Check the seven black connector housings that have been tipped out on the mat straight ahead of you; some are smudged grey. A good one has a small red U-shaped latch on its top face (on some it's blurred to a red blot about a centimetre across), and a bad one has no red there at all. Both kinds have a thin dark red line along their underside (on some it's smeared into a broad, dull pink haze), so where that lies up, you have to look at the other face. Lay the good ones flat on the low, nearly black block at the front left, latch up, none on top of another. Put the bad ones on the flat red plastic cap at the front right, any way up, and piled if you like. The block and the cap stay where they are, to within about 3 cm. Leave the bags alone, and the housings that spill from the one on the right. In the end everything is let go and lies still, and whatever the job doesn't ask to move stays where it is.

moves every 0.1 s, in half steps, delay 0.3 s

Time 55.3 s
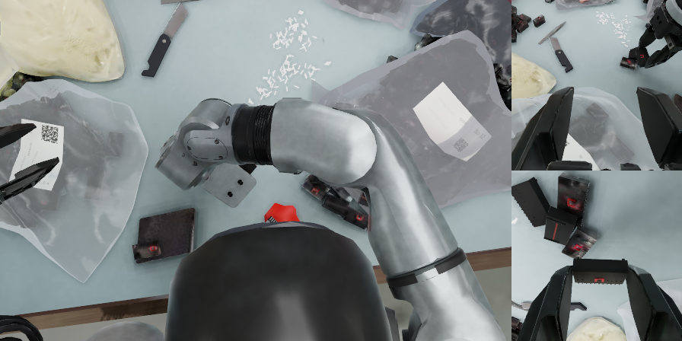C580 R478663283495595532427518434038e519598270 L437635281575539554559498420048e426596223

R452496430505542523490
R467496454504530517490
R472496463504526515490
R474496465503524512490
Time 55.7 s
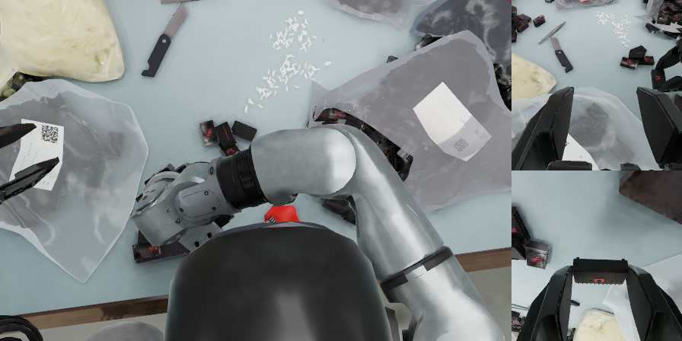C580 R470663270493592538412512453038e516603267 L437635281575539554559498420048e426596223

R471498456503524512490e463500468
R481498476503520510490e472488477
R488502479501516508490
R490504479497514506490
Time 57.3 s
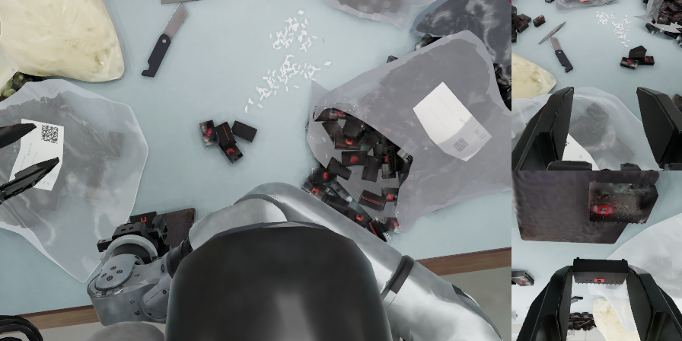C580 R460663257492588547402501481038e503604254 L437635281575539554559498419048e426596223

R501502494
R498500496
hold
hold
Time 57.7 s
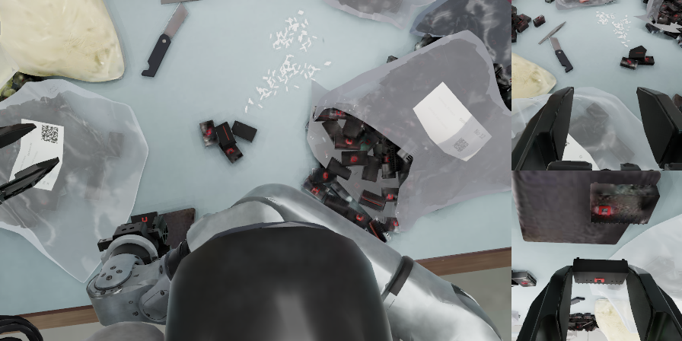C580 R461663257493588547402501482038e502603253 L437635281575539554559498419048e426596223

hold
hold
hold
R500504498496498500490
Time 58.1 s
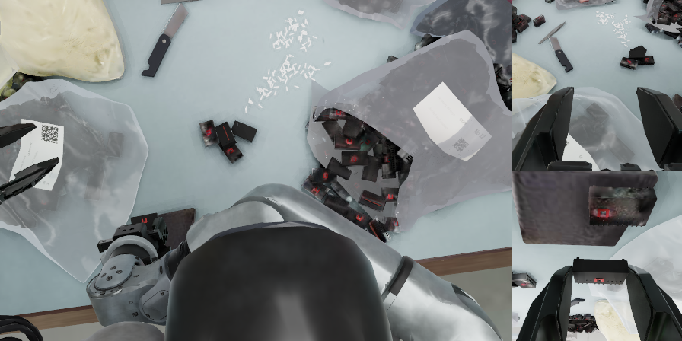C580 R460663257493588546402501482038e502603253 L437635281575539554559498419048e426596223

R500506498492500499490
R502514498488500499490
R502518500486502496490
R504522502486502496490
R502524502488502497490
R502522502492500499490e498502498
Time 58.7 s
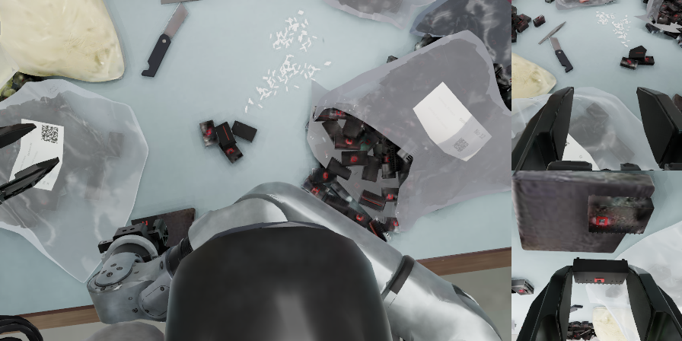C580 R461665256493591541402501481038e503604254 L437635281575539554559498419048e426596223

R502520504e496500496
R504516502
R504512502
R504506504
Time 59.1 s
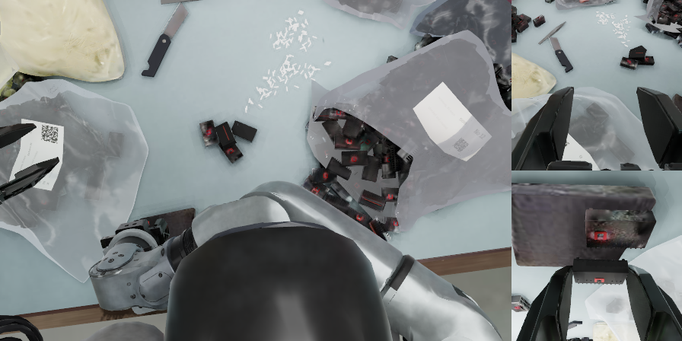C580 R460668256493593536402500482038e503605254 L437635281575539554559498419048e426596223

R504504504
R504502504500502498514
R502502504500502498513
R502502502500502498509
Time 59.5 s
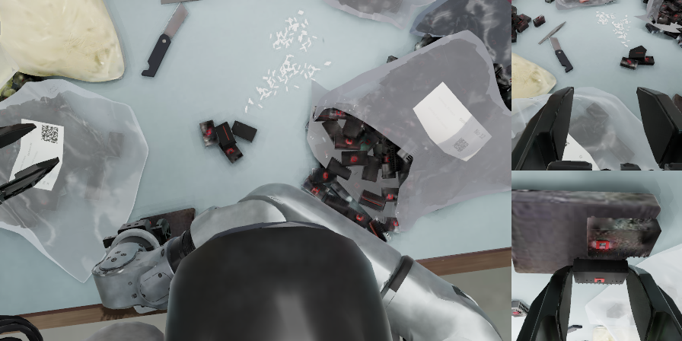C580 R461669256493593535402500481038e503605254 L437635281575539554559498419048e426596223

hold
hold
hold
R500496500
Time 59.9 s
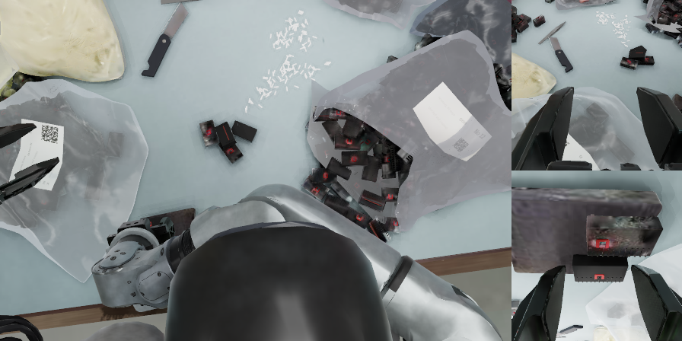C580 R460670256494593535402500482049e503605254 L437635281575539554559498419048e426596223

R500494498
R500482496
R501472494
R504464496498504502500
R506460499496508504500
R515466512491520505500
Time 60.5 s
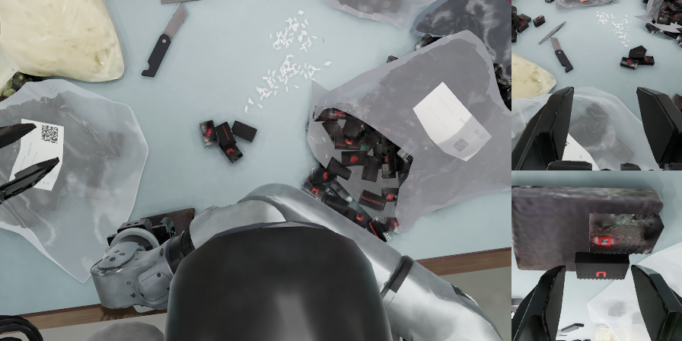C580 R461668256495593536402501482049e503604254 L437635281575539554559498419048e426596223

R520472518487528507500
R527484529483536508500
R529490531483540508500e529486531
R530494536483542510500e529488529
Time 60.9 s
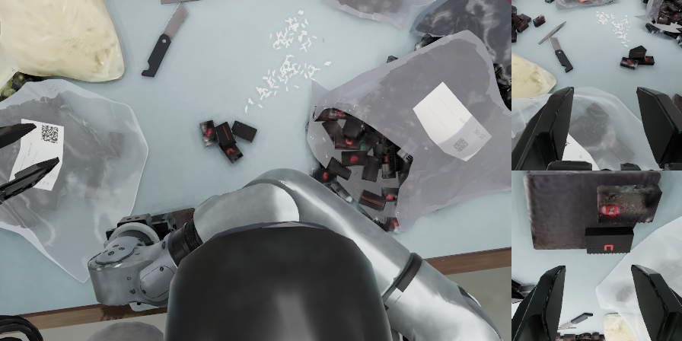C580 R464662259497594533400499493049e506601258 L437635281575539554559498419048e426596223

R530494534483542510500
R532494538481542510500
R528492535481542510500
R526490537483542510500
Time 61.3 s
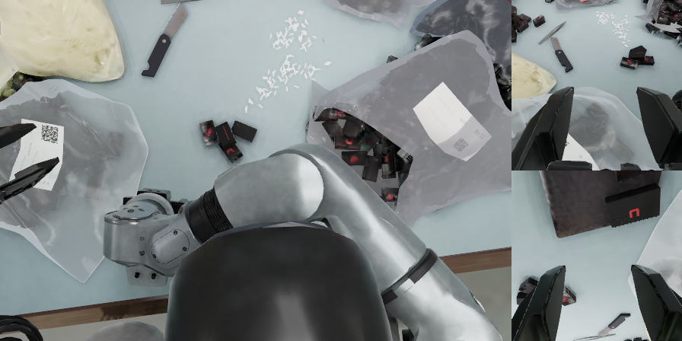C580 R469661266500597524402495519049e511600264 L437635281575539554559498419048e426596223

R526492537483542510500
R526490537483542510505
R524490539483542510505
R524488541485542510500
